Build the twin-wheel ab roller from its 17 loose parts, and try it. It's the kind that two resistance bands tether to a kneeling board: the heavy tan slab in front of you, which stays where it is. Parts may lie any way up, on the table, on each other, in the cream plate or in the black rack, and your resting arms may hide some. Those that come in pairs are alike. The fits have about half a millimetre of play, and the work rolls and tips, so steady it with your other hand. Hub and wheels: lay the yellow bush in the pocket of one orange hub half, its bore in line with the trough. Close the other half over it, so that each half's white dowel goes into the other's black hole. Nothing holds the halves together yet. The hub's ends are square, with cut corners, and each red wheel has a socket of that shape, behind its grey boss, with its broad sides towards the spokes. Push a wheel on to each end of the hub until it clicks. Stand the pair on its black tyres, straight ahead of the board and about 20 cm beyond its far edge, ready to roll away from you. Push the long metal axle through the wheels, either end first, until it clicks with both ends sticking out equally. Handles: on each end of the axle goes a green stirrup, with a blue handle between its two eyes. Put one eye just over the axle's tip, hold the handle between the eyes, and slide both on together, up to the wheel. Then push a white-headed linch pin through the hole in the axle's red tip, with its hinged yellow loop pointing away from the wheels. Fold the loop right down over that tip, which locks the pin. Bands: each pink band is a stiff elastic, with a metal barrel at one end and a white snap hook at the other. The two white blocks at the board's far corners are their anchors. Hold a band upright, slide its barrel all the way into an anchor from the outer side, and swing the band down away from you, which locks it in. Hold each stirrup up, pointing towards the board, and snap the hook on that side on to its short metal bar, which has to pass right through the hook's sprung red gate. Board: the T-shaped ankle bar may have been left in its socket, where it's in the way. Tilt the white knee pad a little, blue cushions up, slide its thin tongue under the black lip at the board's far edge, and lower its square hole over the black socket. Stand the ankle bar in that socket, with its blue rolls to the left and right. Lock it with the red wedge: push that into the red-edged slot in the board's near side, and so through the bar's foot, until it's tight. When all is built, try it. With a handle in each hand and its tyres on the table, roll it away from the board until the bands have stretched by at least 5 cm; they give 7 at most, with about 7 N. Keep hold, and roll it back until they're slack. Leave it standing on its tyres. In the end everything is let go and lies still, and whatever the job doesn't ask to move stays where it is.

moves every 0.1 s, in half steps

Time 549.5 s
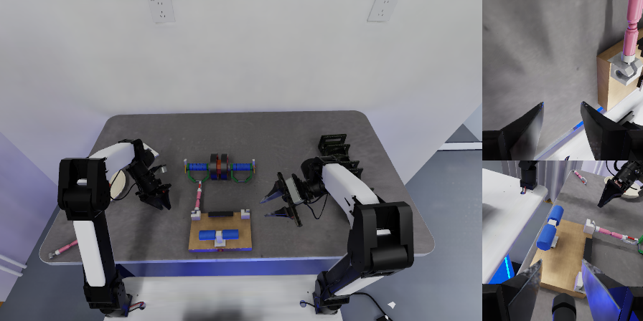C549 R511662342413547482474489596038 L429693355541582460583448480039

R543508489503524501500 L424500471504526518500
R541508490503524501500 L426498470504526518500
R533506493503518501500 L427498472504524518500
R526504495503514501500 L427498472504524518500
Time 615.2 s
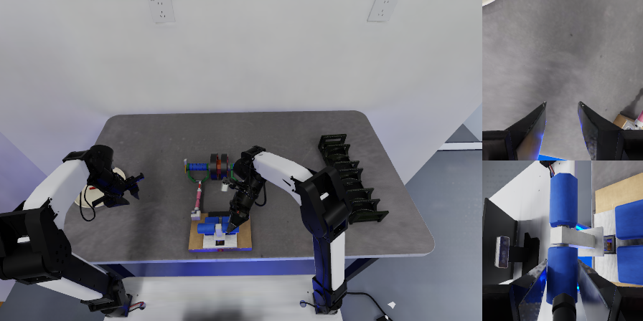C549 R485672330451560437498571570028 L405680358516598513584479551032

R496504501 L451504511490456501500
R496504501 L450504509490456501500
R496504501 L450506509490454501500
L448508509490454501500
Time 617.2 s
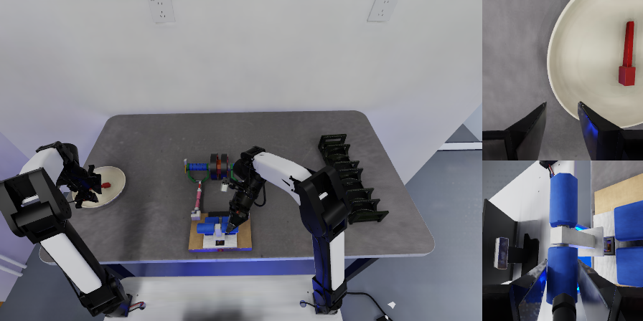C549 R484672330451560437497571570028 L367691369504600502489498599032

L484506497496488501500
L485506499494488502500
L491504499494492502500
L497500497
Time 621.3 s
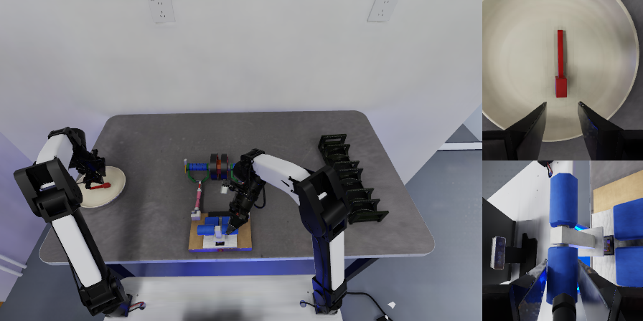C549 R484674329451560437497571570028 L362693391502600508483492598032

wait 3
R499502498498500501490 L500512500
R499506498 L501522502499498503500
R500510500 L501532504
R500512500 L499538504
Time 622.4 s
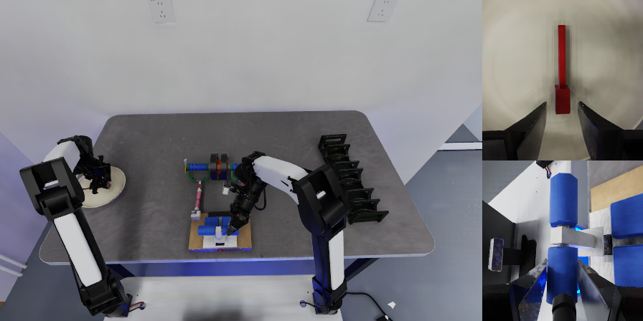C549 R485678330449558437498573568028 L363703392502600508483493598032

R500526500 L496506501
R500520500 L496502499
R500516500 L497500499
R500516500
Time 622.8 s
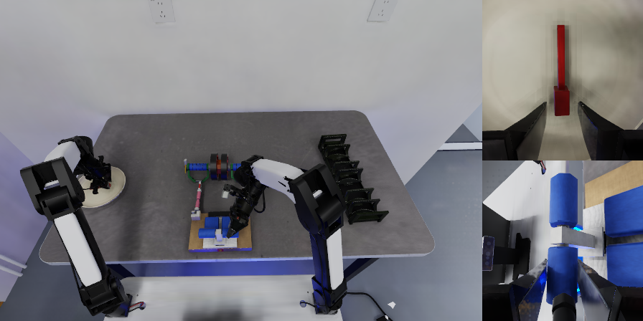C549 R485681329450559437498573569028 L363704392502600508483492598032

R500516500 L497500497499500503468
R500516500 L495500498499500503468
R500512500 L496500499499500503483
R500510500 L496500499499500503487
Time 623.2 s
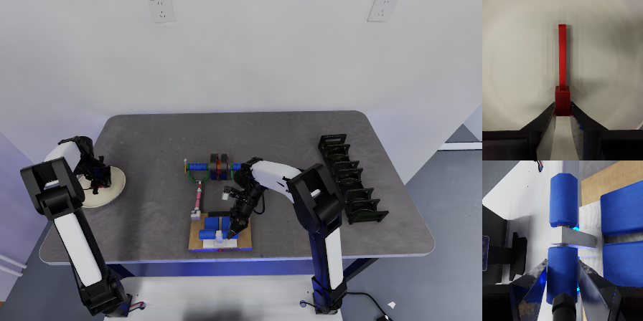C549 R484684329450559437498572569028 L363704392501600508483493598013

R500510500 L496498499499500503488
R500506500 L496498499499500503488
hold
R499504498
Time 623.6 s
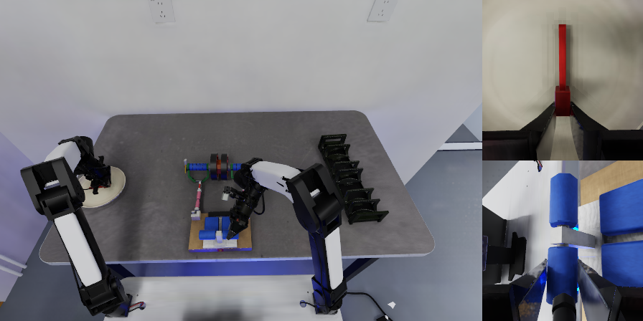C549 R484684329450559437498572569028 L363704392501600507483493598013

R499504498
hold
hold
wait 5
R500502500500500500519 L500492500
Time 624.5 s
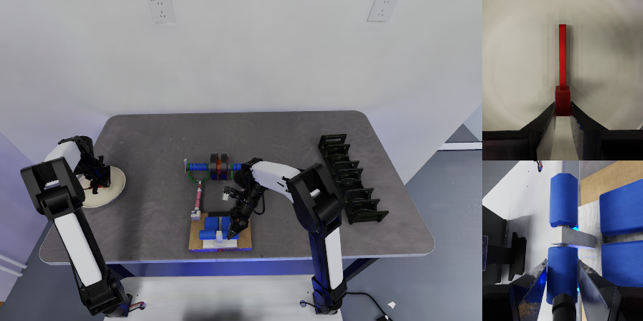C549 R484684329450559437498572569029 L362704392500600507483493598013

R500502500500500500519 L500482500
R502502499500500500515 L502470499
R503496501 L502464499
R503496503 L502470499
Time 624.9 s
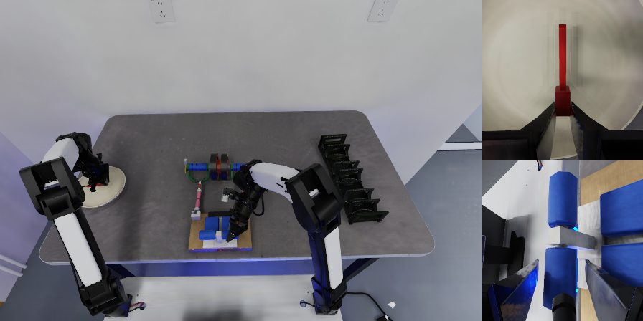C549 R484685329450559436497572569045 L362700392501600506483494598013

R503494503 L500472500
R503494503 L499472498
R503496501 L499472498
R503496501 L500474500
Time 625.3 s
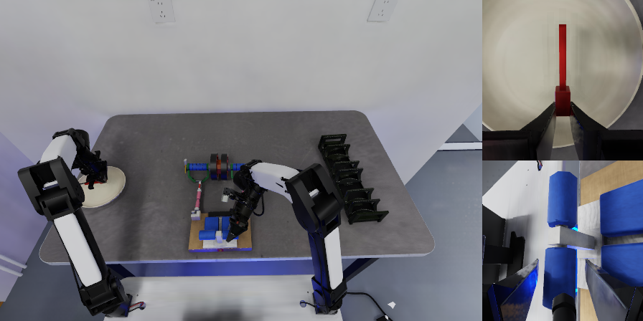C549 R484686329450559436496572569045 L362696392501600506483494598013

R503494503 L500482500
R501494504 L499482498
R501494502 L500480500
R503494501 L500476500
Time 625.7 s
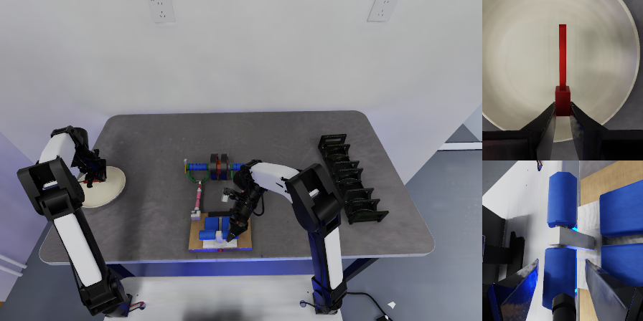C549 R484685329450559436496572569045 L362694392501600506483494598013

R503494501 L500482500
R503494501 L500488500
R503494501 L500492500
R503494501 L500492500
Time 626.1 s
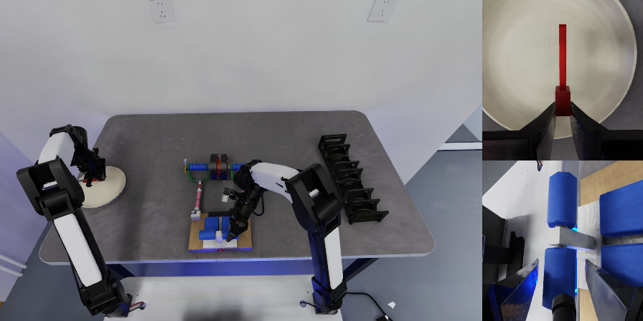C549 R484685329450559436496572569045 L362693392501600506483494598013

R503494501 L500492500
R503496501 L500492500
L500492500
L500492500
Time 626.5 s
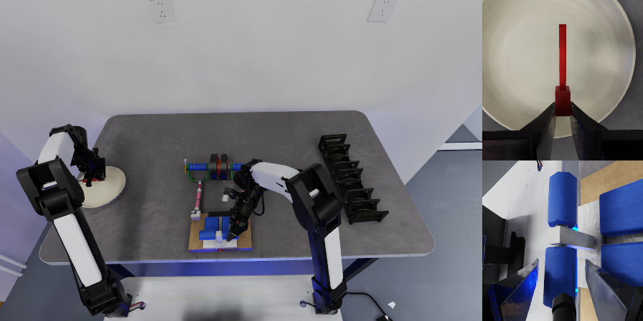C549 R484685329450559436497572569045 L362692392500600507483494598013

L500494500
hold
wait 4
R506492511 L508494480500504500490
R513484519 L516486461500508500490
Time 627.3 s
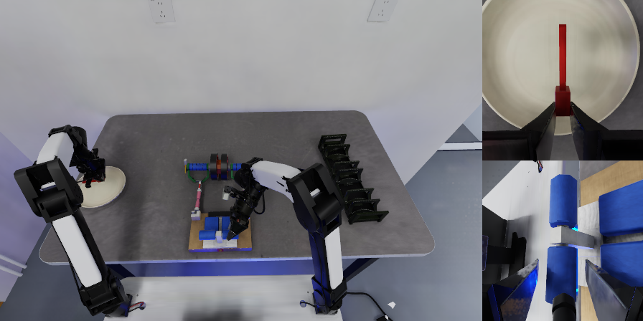C549 R485683331449559437497572569045 L364691389501600506484494599014

R519480523500504500500 L522478448500514500490
R520482523499506498500 L525478443502516499490
R519482523501508497500 L528480440500516500490
R514482523501514497500 L531480443500518500490
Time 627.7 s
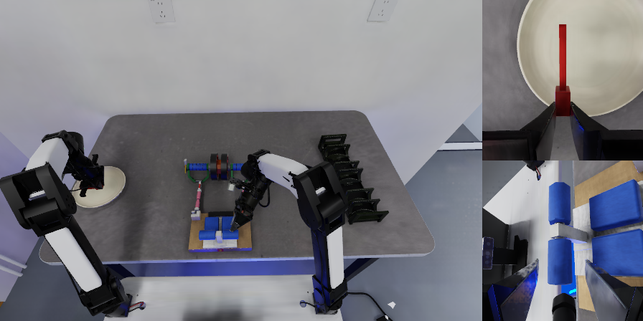C549 R488679335446558440501572569045 L369686377501600505493495600014

R512484521501520496500 L534480444500520500490
R508488525501524496500 L535480441500520500490
R502494518501516497500 L524488464502514499490
R500494519500518500500 L526488464502514499490
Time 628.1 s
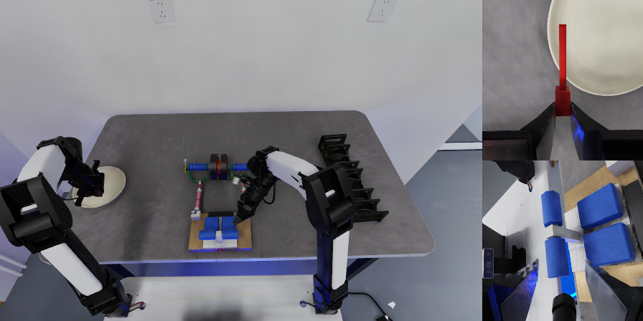C549 R490677339441560447511572569045 L374682367501600505502495600014

R503492520500522500500 L534488452500518500490
R503490527502526499500 L542482443500520500490
R500494519500518500500 L526488466500514500490
R500496519500518500474 L527490463499516498490
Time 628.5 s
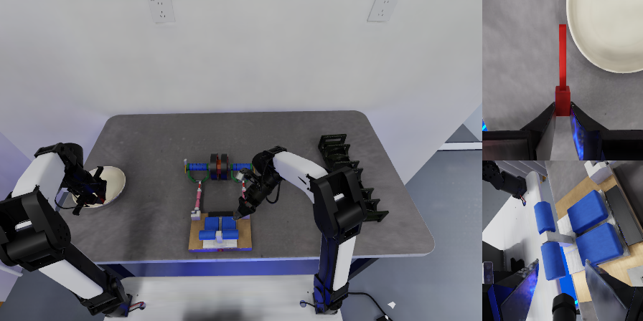C549 R491675342434561456522572566039 L381679357502600505513495599014

R501494523500522500474 L536490452499520498490
R502492529502526499486 L546484442499522498490
R501494521502518499500 L530490464499514498490
R501496521502518499500 L532492464499516498490
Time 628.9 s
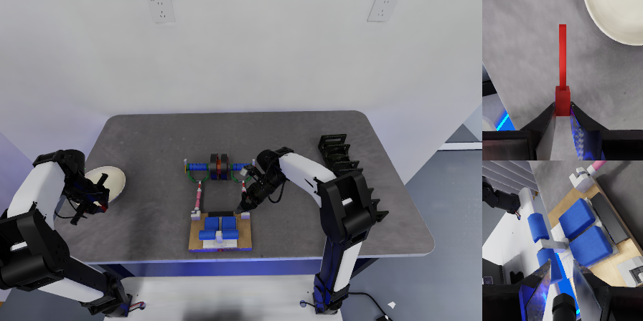C549 R492674346430561464530571563020 L386677348502600504522496597014

R502498525502524499500 L541492452499520498490
R504496530502528499500 L548486443499522498490
R502498525504518499500 L532492464497514499490
R502500525503518497500 L534494465497516499490
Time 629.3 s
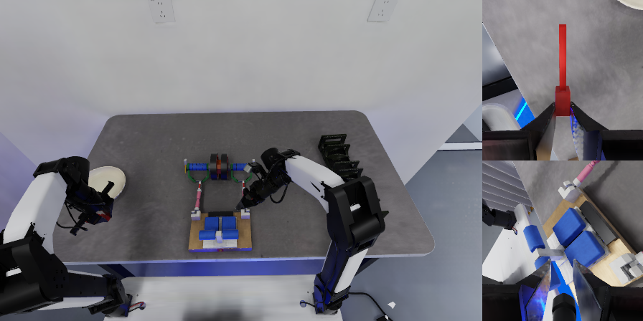C549 R493673349426562474540572557020 L394675339503600502534497594014

R505502526502522495500 L544494455500520500490
R507500532503526497500 L551490445500524500490
R503500527504518499500 L532494464497516499490
R503502527503520497500 L534496465497516499490
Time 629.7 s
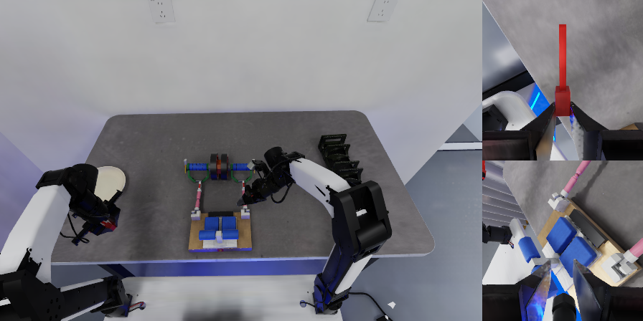C549 R494673353424563484548572551020 L402673330503600502546497589014

R505502528505524496500 L546496457498520501490
R507502533505528496500 L556494447497522499490
R503502528506520498500 L534498465497512499490
R503502528505520496500 L537500466497514499490
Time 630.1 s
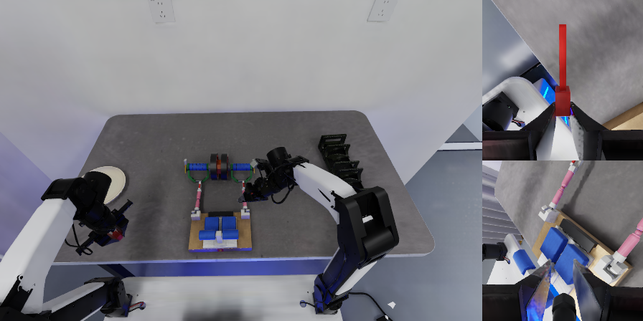C549 R495673356423564494555571545020 L410672322504600500556498583014

R507502532505522496500 L550500462497520499490
R506502536505526496500 L560500452497522499490
R503502528506520498500 L538500468497512499490
R503502528506522498500 L539502472498510501490
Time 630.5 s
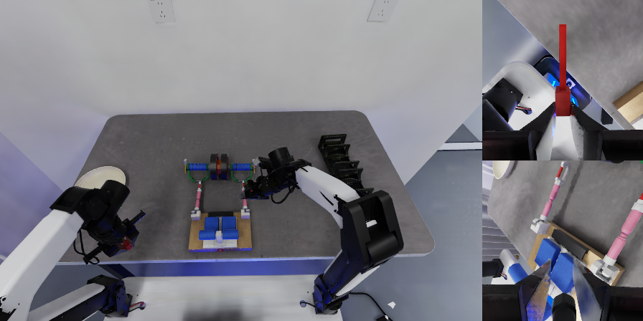C549 R497673359424565504562570536020 L420672314503600498568499573014

R507502532506524498500 L554506467499518498490
R507502538505528496500 L565506461499520498490
R504500530506520498500 L542504475497510499490
R503502528506520498500 L542506479497510499490
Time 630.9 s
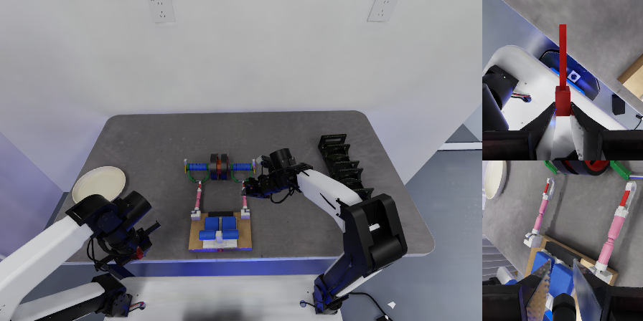C549 R498674363427566514567569527020 L429673308503600497578500563014

R507504532505524496500 L557510476499518498490
R507504538507530496500 L571512472499522498490
R503502528508520497500 L545508483499510498490
R503502528506520498500 L544510487499510498490
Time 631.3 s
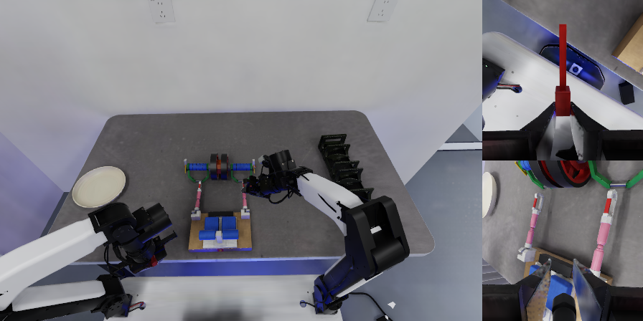C549 R499676366431568524572567518020 L439675303502600496585501552014

R507504533506526498500 L558514484497518499490
R509504537508530497500 L574518481499524496490
R507504540508530497500 L578518486499524496490
R507504540508530497500 L578520488499524496490
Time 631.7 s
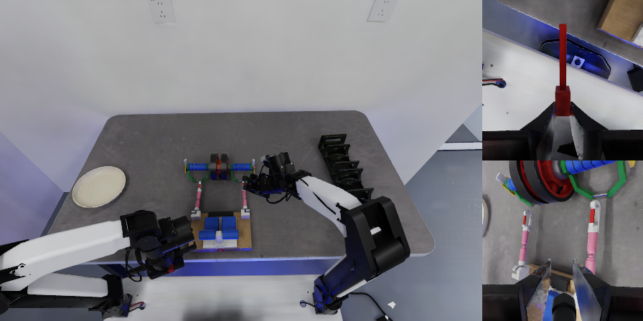C549 R501677371437569535575566506020 L451679300500600494593502537014

R507506540508532497500 L577522490498524494490
R506504530506522498500 L551512493498516494490
R506506530506522498500 L552512497499516496490
R507508533506526498500 L561520498499522498490
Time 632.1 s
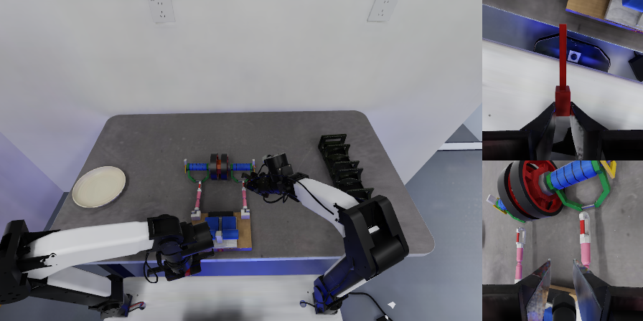C549 R502679374442569543576565497020 L460682298500600493596502528014

R509512537505530496500 L573528498499526496490
R506504530506520498500 L551516500499518496490
R508506529506522498500 L550520504499516496490
R508510535508528497500 L558528508497520499490
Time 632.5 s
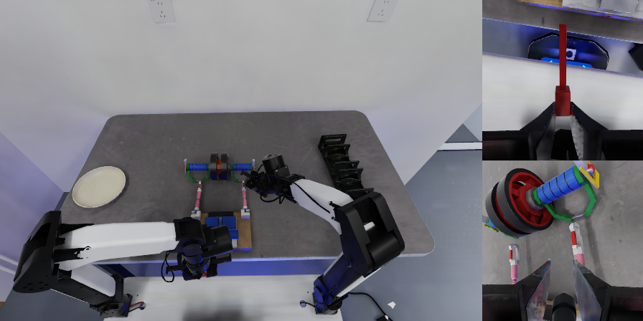C549 R503681378451570551576564486020 L471688299499600492599502514014

R510514537507530496500 L564534508497522499490
R512516540508536497500 L549536507499518496490
R512516542506538498500 L534538505499512496490
R512512536506530498500 L522528503499508496490
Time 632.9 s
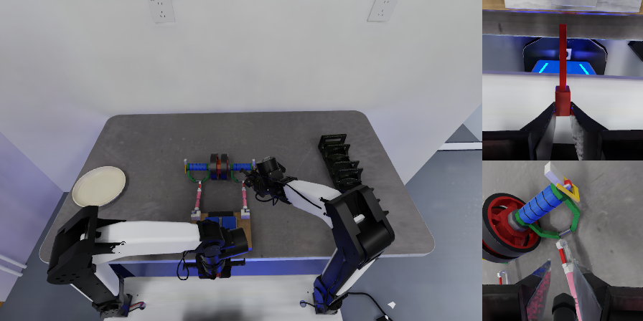C549 R505686382463572559573562471020 L479695300499600492600501504014

R511508532508526497500 L511522501
R509508533508526497500 L506516498
R509508531508524497500 L502516499
R507506527506520500500 L502512499
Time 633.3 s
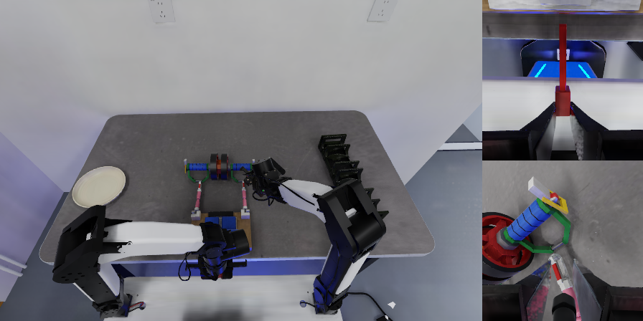C549 R506689385471572563571561463020 L480697300500600492600500503014

R506502523506516500500 L501510497
R505502521506516498500 L501506497
R505504521508516497500 L501504497
R507506521508516497500 L501504497
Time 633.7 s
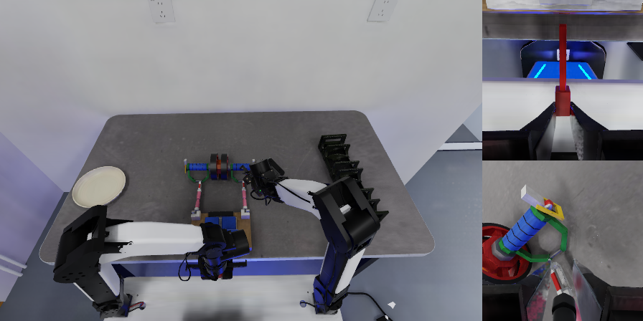C549 R507691388477572566567560457020 L480698300500600492600500503014

R506504519506514498500 L501504497
R505498515506510498500 L501504497
R504496511506506500500 L501504497
R503498509506504498500 L501504497
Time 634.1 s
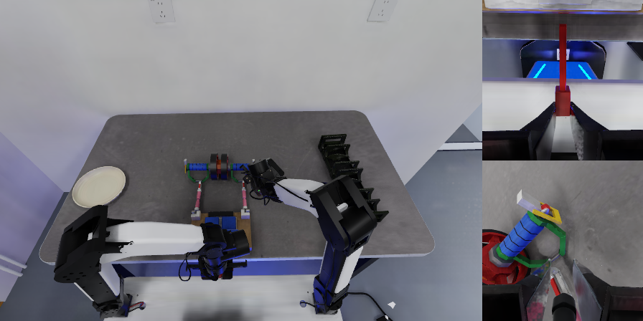C549 R507691389479572567566561455020 L480698300500600492600500503014

R503496509506504498500
R503496509506504498500
R503496509506504498500
R503496509506504498500
R503496509506504498500
R503496509506504498500
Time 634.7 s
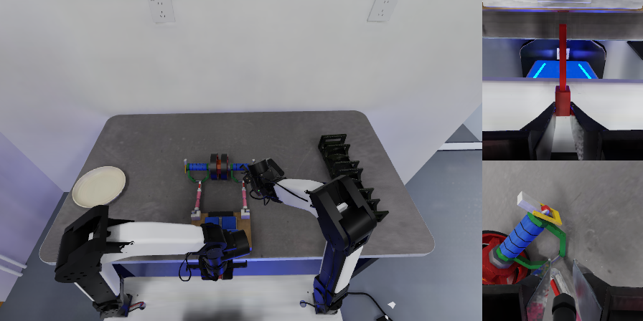C549 R507691389480571568566561456020 L480699300500600491600500503014

R503498508
R501498504
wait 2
L499502503
L499506504
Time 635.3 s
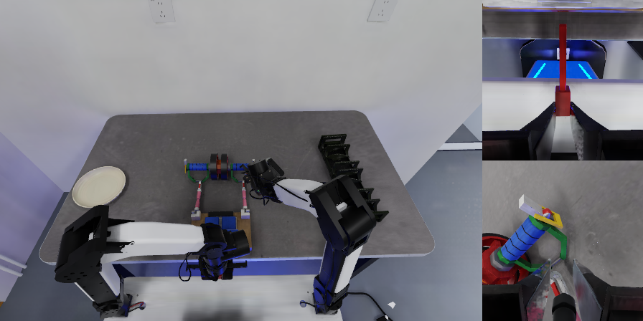C549 R507691390481570568566561456020 L480699300500600491600500503014

L500508506503500501490
L503510508
L501510510
L501508510504498501490
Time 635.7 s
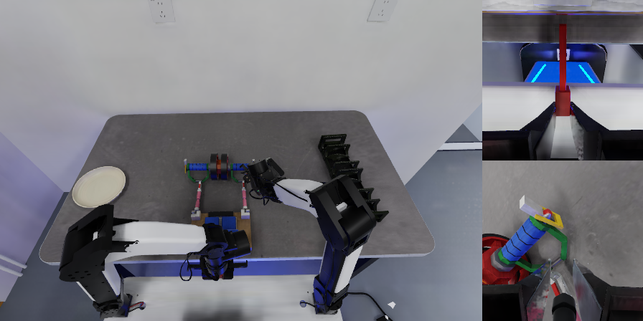C549 R507691390481570569566561456020 L481701301499600492600501502014

L499504509
L499502504
hold
hold
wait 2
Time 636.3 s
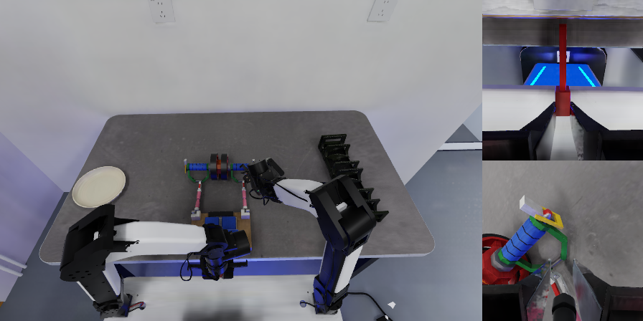C549 R507691390481570569566561456020 L481701301499600493600501503014

hold
hold
hold
L499500504502500499490
L500502506504500499490
